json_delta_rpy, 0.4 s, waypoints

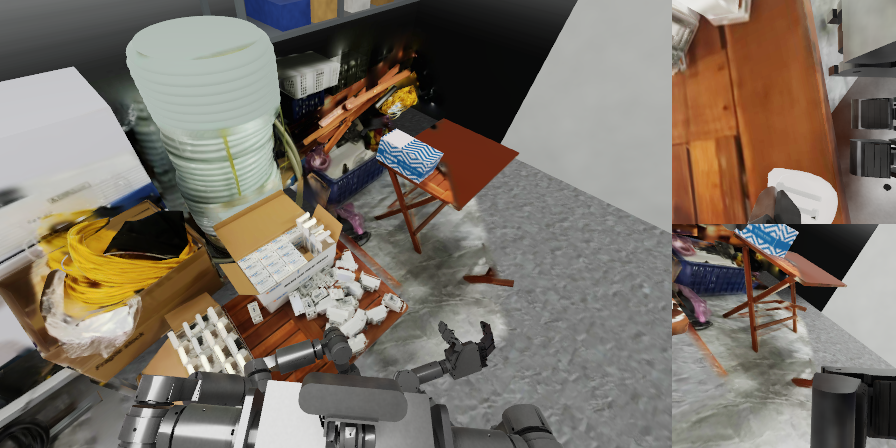R 378 -415 198, 91 6 -41, 5 97 24, 124, tips -60 -28 152, -103 -169 146, -79 -190 142, -6 -90 64. L 220 30 -10, 43 65 -63, -17 -63 -76, 50, tips -57 77 132, -62 130 122, -41 157 128, -11 105 33. Camera -44 32 1254, 64 2 -77, 7 -100 3

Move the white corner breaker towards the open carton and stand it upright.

{"right": {"position": {"x": 56.3, "y": 54.1, "z": -40.0}, "rotation": {"roll": -12.5, "pitch": 14.4, "yaw": 20.8}, "grip": 0.55, "thumb": {"thumb_x": 1.2, "thumb_y": -27.5, "thumb_z": -8.7}, "index": {"index_x": 27.1, "index_y": 42.0, "index_z": -4.2}, "middle": {"middle_x": 25.7, "middle_y": 42.0, "middle_z": -1.4}}, "left": {"position": {"x": -1.9, "y": -2.1, "z": 4.0}, "rotation": {"roll": 0.3, "pitch": -0.1, "yaw": 0.2}, "grip": 0.18, "thumb": {"thumb_x": -0.1, "thumb_y": 16.8, "thumb_z": -16.7}, "index": {"index_x": 5.5, "index_y": -14.8, "index_z": -8.6}, "middle": {"middle_x": 6.6, "middle_y": -16.1, "middle_z": -4.9}, "ring": {"ring_x": -0.3, "ring_y": 0.0, "ring_z": -1.0}}}
